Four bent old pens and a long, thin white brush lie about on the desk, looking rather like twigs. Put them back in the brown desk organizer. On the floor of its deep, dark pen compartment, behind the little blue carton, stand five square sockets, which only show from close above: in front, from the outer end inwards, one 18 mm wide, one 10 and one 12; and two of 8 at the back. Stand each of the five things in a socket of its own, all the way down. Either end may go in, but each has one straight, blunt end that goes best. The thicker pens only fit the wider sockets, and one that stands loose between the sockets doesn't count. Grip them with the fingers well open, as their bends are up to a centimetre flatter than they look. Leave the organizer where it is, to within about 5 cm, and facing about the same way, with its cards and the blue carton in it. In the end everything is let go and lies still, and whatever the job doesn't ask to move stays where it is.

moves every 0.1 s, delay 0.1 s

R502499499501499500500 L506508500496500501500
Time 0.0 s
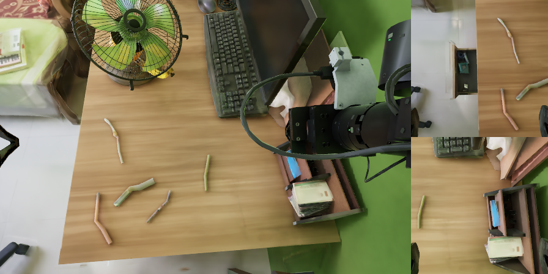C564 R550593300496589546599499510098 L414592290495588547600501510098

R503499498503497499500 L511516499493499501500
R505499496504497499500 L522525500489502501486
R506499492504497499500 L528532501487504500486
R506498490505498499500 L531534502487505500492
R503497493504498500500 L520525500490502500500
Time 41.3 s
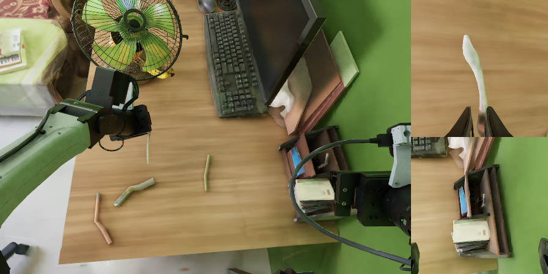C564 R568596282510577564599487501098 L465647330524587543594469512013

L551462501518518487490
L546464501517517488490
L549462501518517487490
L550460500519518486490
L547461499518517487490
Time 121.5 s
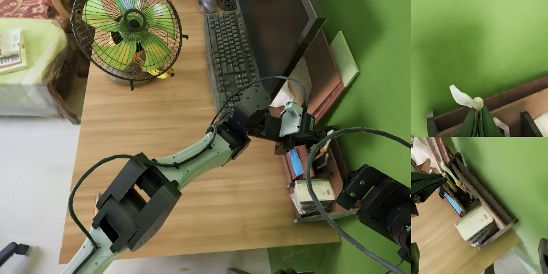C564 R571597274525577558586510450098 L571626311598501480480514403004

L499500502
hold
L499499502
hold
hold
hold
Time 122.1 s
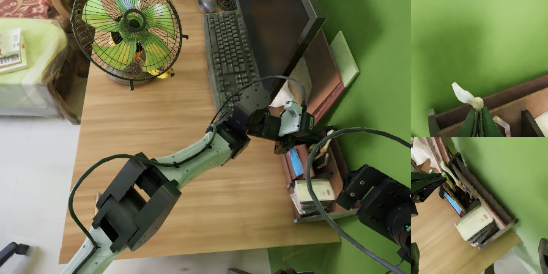C564 R571597274525577558586510450098 L571626312598502481480513403004

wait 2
L500501500
L500503500
L500504500
L500504500
L500503500
L500502500
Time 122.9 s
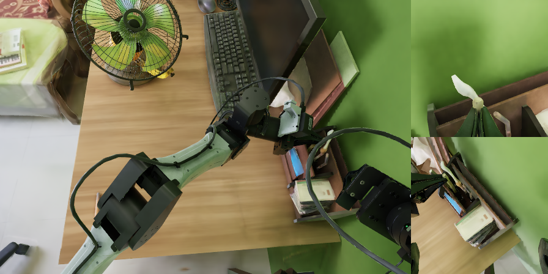C564 R571597274525577558586510450098 L571628312598502481480512403004

L500504500
L501505500
L501506500
L501507500
L500507499
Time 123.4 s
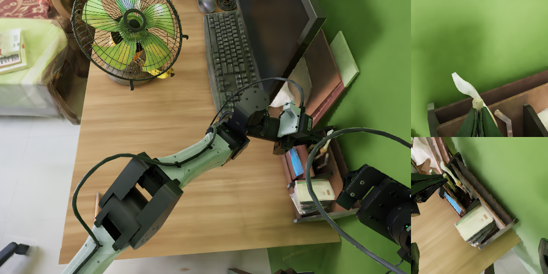C564 R571597274525577558586510450098 L571628312598502481481513403004

L500506499
L500506499
L500506499
L500505499
L500502499
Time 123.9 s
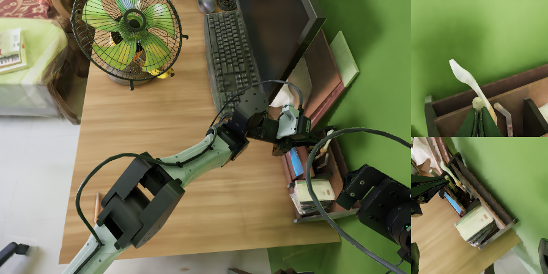C564 R571597274525577558586510450098 L571631312598502481481512403004

hold
hold
hold
hold
hold
hold
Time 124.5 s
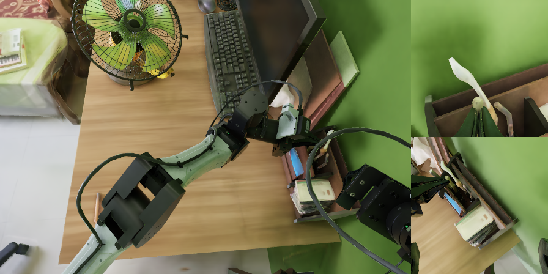C564 R571597274525577558586510450098 L571631312598502481481513403004

L500502499
L499502499
L500503499
L500503499
L500503499
L500503499
L499503499
L499503499
hold
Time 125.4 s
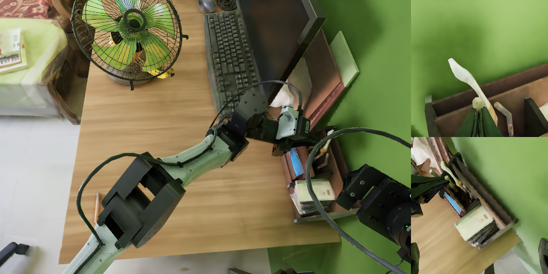C564 R571597274525577558586510450098 L571631312598502481481513403004

hold
hold
L500501499501500499496
L500503499502500499496
L499505498504500499496
L499506497504500498496
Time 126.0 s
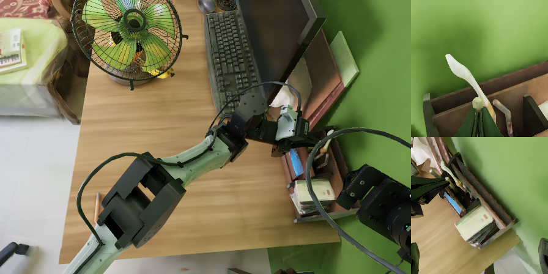C564 R571597274525577558586510450098 L571632312598501481481514403004

L499507496505500498496
L499507496505500498496
L500508496505500499496
L500508497504500500496
L501506498
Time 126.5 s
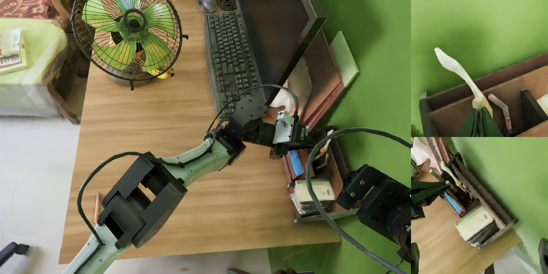C564 R571597274525577558586510450098 L570633311598500481481520404004

L501505498
L501504499
L501504499
L501504499
L501504499
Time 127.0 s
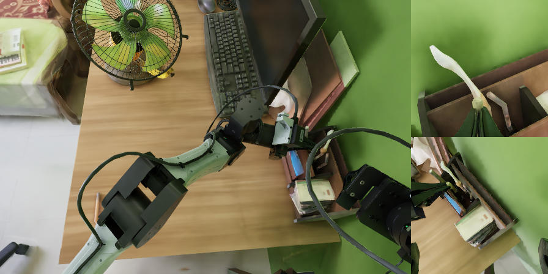C564 R571597274525577558586510450098 L570634311598500480481522404004

L501503500
L501503501
L501503501
L500502501
L500502500
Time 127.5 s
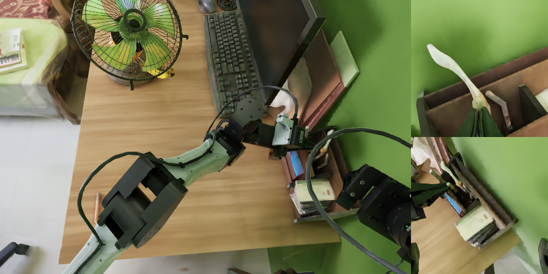C564 R571597274525577558586510450098 L570634311598500480481523404004

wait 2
L500503501
L500505500
L500505500499500500516
L500504500499500500516
L500501500500500499513
L500497500
L500494500
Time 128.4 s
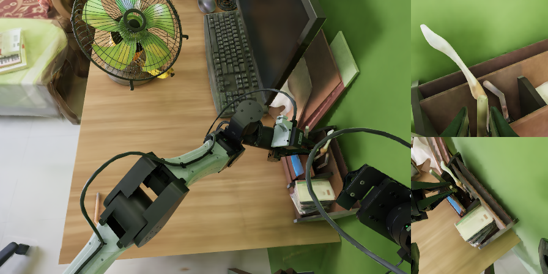C564 R571597274525577558586510450098 L570637311598502481481521404019

L500494500
L500494500
L500494500
L498493500
L496493500
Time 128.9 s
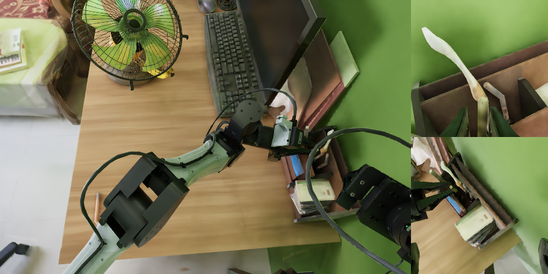C564 R571597274525577558586510450098 L570637311598501481481521404019

L488488501
L481481502
L477479502498498502500
L475479501495496506500
L471478499492493509500
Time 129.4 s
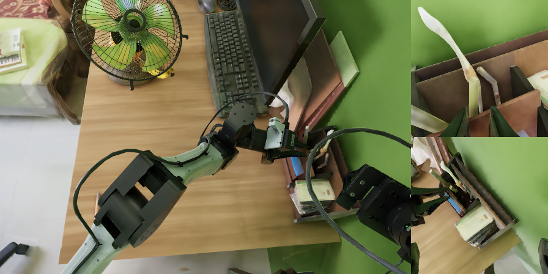C564 R571597274525577558586510450098 L565640310598504482482516403019

L469479497489491512500
L466483499488488514500
L464487502487487515500
L461492503486485516506
L459496503485484517506
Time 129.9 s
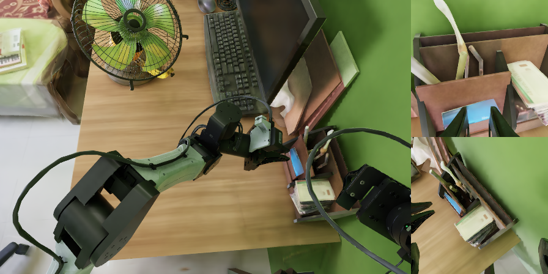C564 R571597274525577558586510450098 L553640307598519491492497400020

L457497501485484517510
L455496501485484517507
L453496499485483517510
L451497499485483517506
L465495499490487512500
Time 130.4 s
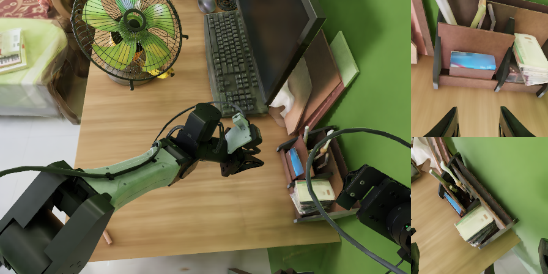C564 R571597274525577558586510450098 L536642306592539504514477404035

L465497498490487512506
L461499496488486512506
L466497495490489510500
L463495497490487510500
L460495496490486511500
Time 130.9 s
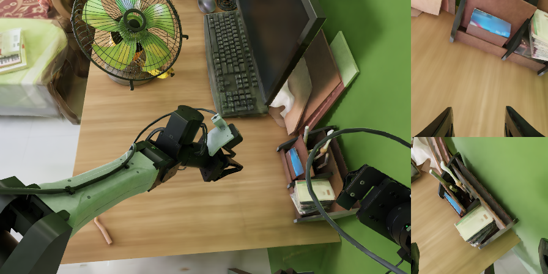C564 R571597274525577558586510450098 L523645305584554511534466412042

L466496494491489510500
L462496494491487511500
L459498494490486512500
L464498493491488510500
L460498493490487510500
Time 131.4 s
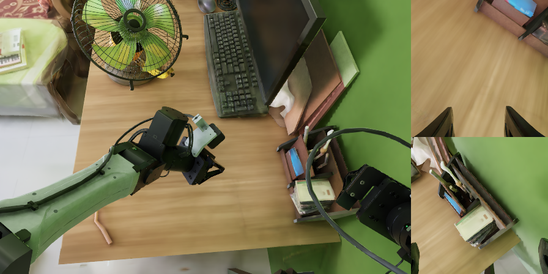C564 R571597274525577558586510450098 L510647303573566516552462423042

L457500491490485511500
L463499490491488510500
L460498490491486511500
L458499490490485512500
L463499490491487510500
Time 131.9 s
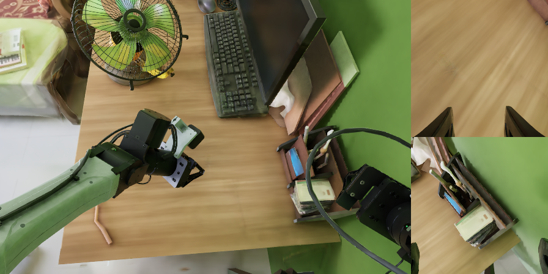C564 R571597274525577558586510450098 L497649301562576519568461438042

L459500489490486511500
L456501487489485512500
L462500487491488510500
L459500486491486511500
L457500484490485512500
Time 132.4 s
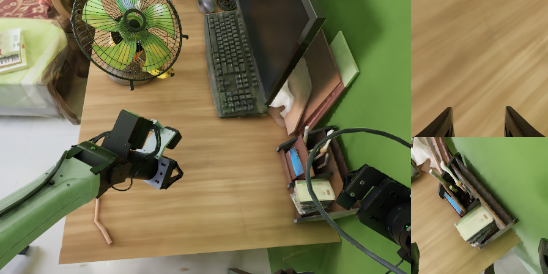C564 R571597274525577558586510450098 L484651299548586519582464456042

L465499486492488509500
L461499486491486510500
L458501484490485511500
L465499485492488510500
L462499483491486511500
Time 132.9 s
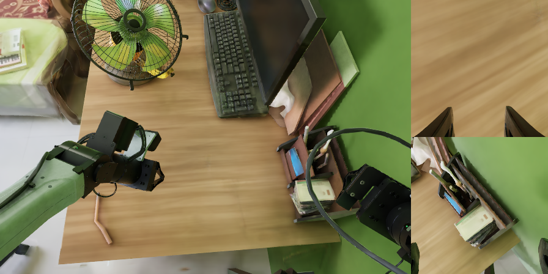C564 R571597274525577558586510450098 L471653296535592517592470475042

L459499482490485512500
L465498484492487509500
L461499483491486511500
L458500480490484512500
L466498483492488510500
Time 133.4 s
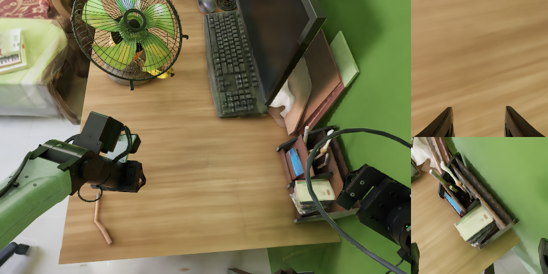C564 R571597274525577558586510450098 L459655293522597513598479493042

L463498481491486511500
L463498480491486511500
L466497481492487510500
L467497482492488509500
L471497482493490508500
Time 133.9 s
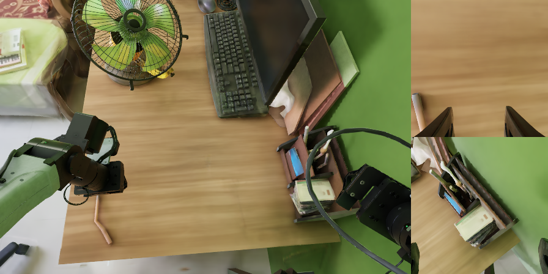C564 R571597274525577558586510450098 L447656290510599507599490512042

L473497483493490508500
L476497483493492507500
L481497485494494506500
L484497486494495505500
L485497486494495505500
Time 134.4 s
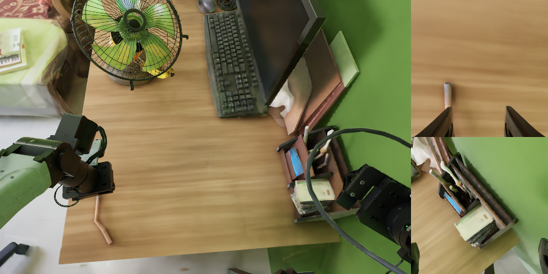C564 R571597274525577558586510450098 L440657288503600504597496523042

L485498486494495504500
L484498487494495504500
L484499487494495504500
L487499487494496504500
L491498487494498503500
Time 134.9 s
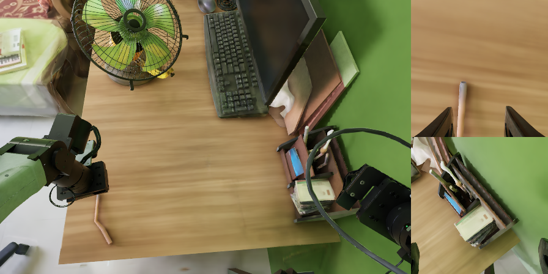C564 R571597274525577558586510450098 L436657287500600502596499528042

L494497488495499502500
L494497488495499502500
L494496489496499502500
L494497489496499502500
L495496490496499502500
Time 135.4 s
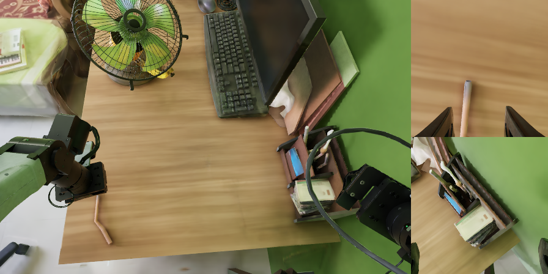C564 R571597274525577558586510450098 L435657286499600500596501529042

L497496493
L499496496
L500497500
L500497502
L501497503
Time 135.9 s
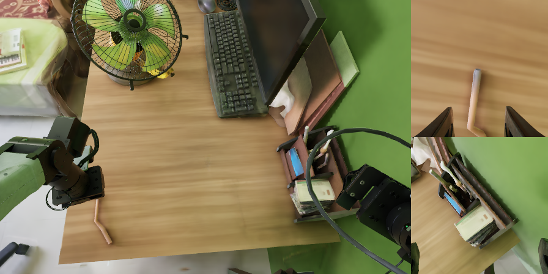C564 R571597274525577558586510450098 L434657283498600495595504530042

L501497503
L501498503
L501499503
L501499503
L501499502
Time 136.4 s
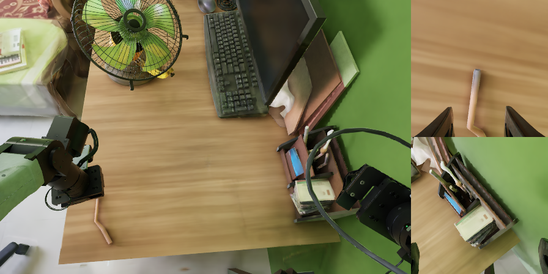C564 R571597274525577558586510450098 L434657284498600496595503530042

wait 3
L500504500
L500507499
L500509499
L500512497
L499513495
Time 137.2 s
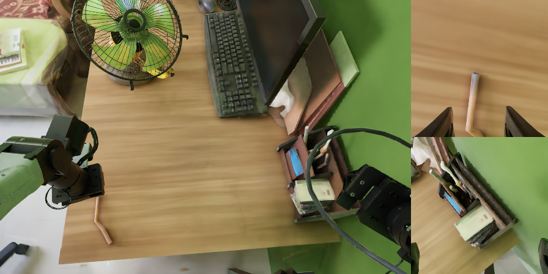C564 R571597274525577558586510450098 L434657285498600498595503530042

L499515494499499500486
L499515495499499500486
L499516495499499500492
L499516496
L499515496
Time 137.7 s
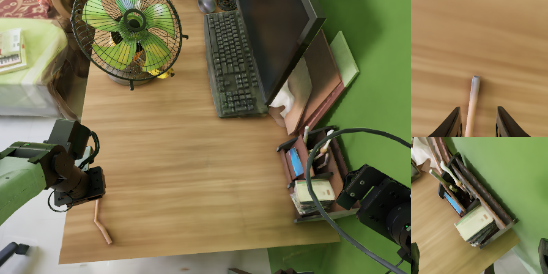C564 R571597274525577558586510450098 L434659284498600499595502531029

L499516496
L499517495
L499519494497499500500
L499519494497499500500
L499517495
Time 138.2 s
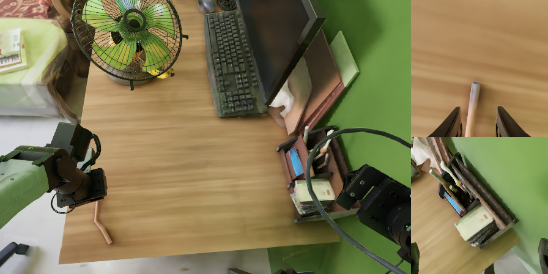C564 R571597274525577558586510450098 L434662284498600499595502531029

L499516495
L499515495
L499515495
L499514494
L499513493497500500500
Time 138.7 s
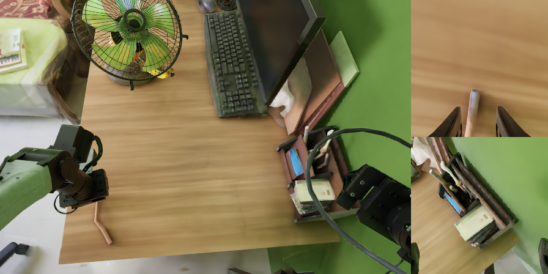C564 R571597274525577558586510450098 L434665285498600500595502531029

L499513492497500500500
L499513492497500500500
L499513492497500500500
L499513492497500500500
L499514492497500500500
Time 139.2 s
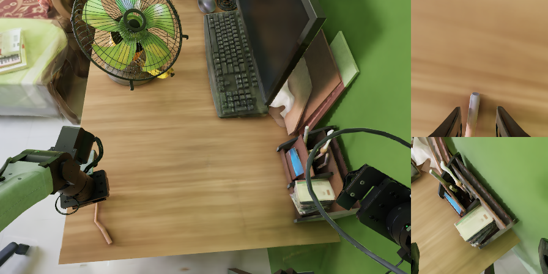C564 R571597274525577558586510450098 L434666284498600500595502531029

L499514492497500500500
L499514492496500500500
L499513492497500500500
L499513492497500500500
L499513492497500500500
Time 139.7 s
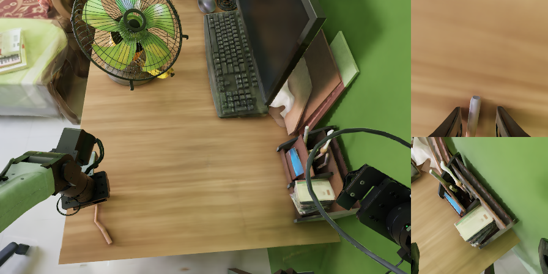C564 R571597274525577558586510450098 L434667284498600500595502531029

L499512492497500500500
L499513492497500500500
L499514492497500500484
L500500500500500500484
L500500500500500500491
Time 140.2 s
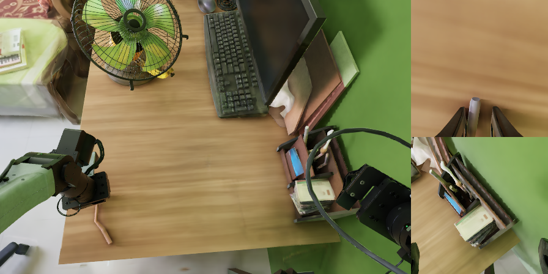C564 R571597274525577558586510450098 L434668284498600500595502531018

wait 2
L500501499
L500502499
L500502499499500500486
L500502499499500500486
L500502499
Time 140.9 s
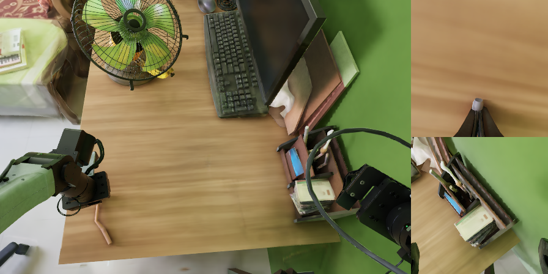C564 R571597274525577558586510450098 L434668284498600501595502531004

L500502499
L500502499
L500502499
L500502499
L500502499
L500502499
L500502499
hold
L500502499
hold
L500497499
L500493499
L500486499
L500479499
L508478503503504497496
L516478505506507495496
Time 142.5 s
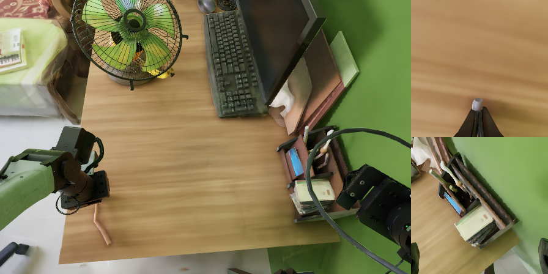C564 R571597274525577558586510450098 L434666284498600499595502531004

L529477507510513491496
L540475510512518488496
L534478509511515489496
L535477512512516488496
L538475514514518487496
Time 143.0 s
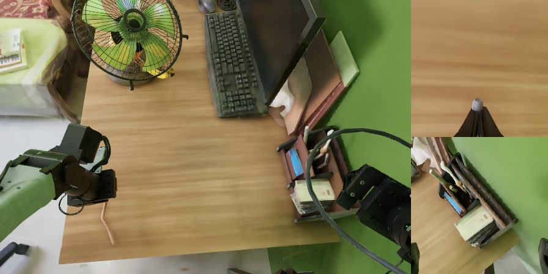C564 R571597274525577558586510450098 L443660286506600506598493519004

L533477514513516489496
L538473516515517488496
L541471517516518487496
L536473515515516488496
L539470515516517487496
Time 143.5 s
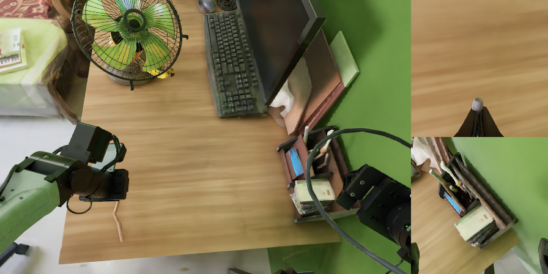C564 R571597274525577558586510450098 L454656288517598513598482500004

L541468516517518487496
L537471514515516488496
L540468515517517487496
L543466515518519486496
L538467514516516487496
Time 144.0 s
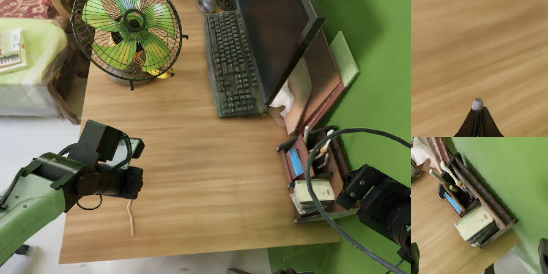C564 R571597274525577558586510450098 L465651291530593520595474481004

L542464514518518486496
L544462514519519485496
L539466512517517487496
L542462512518518485496
L545460512519519484496
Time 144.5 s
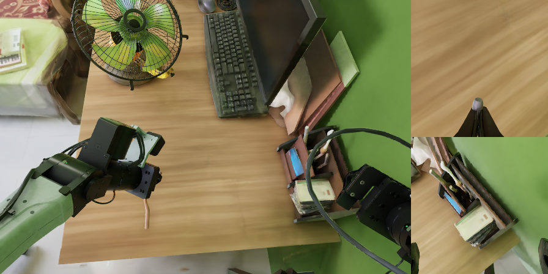C564 R571597274525577558586510450098 L477645293543587524586468461004

L540464510517517486496
L543463510518518486496
L546463510519519485496
L540467508516517487496
L543465507517519485496
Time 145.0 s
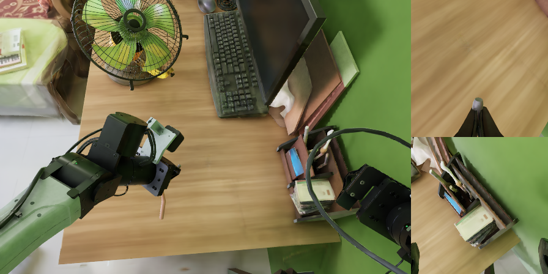C564 R571597274525577558586510450098 L489638296557578527574466442004

L545462507519520484496
L539464506517517486496
L542462505518518485496
L545459505520519484496
L539463504518517485496
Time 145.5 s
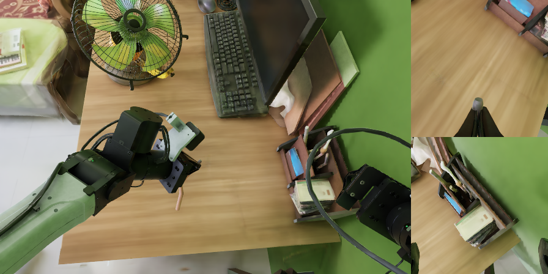C564 R571597274525577558586510450098 L501633297569568525559467427004

L541461503519518484496
L543458502520520483496
L537461502517517485496
L541459500519518484496
L542457499520519483496
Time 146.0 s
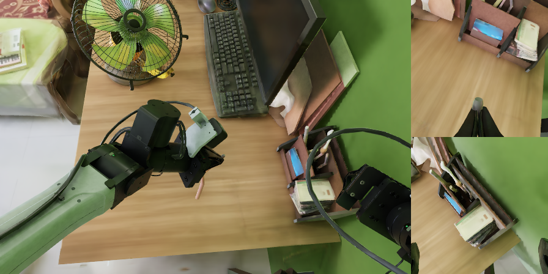C564 R571597274525577558586510450098 L513627299580557521542472414004

L549454498522522481496
L551452497524523480496
L549452495524523479496
L548451494525523478496
L546451493525523477496
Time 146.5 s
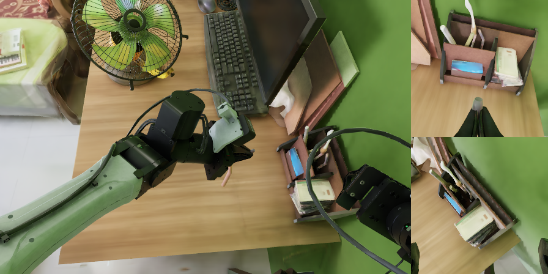C564 R571597274525577558586510450098 L529620300590542511520483403004

L545451492525522477496
L544452490524522477496
L543452489524522477496
L542454489524521478496
L540456488524520478496
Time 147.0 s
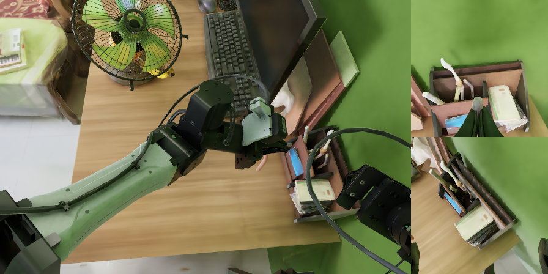C564 R571597274525577558586510450098 L545611301597523497497501400004

L540465490520516482496
L537472491516513485496
L532478493513509489496
L526481493510507491496
L519482494509506492496
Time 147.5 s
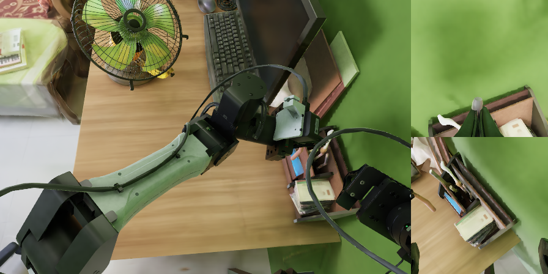C564 R571597274525577558586510450098 L561607301598511486485517403004

L516483494508505492496
L514485493507505493496
L513485492507505493496
L512485492507505493496
L511484491507504493496
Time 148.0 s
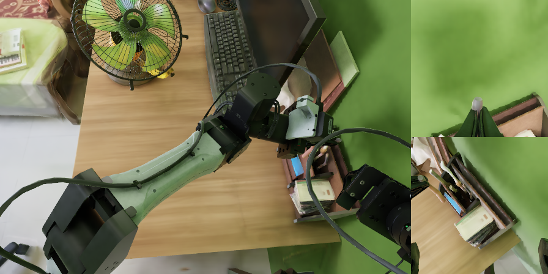C564 R571597274525577558586510450098 L566607301598509484483520403004

L511483492507504493496
L511484492507504494496
L509483493507504494496
L505485493506503494496
L503487493505503495496
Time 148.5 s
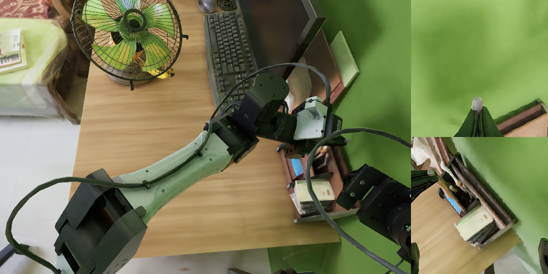C564 R571597274525577558586510450098 L570606301598507483482522404004

L502488494505503496496
L502488494505503496496
L502488494505503496496
L502489494504503496496
L501492494503502497496
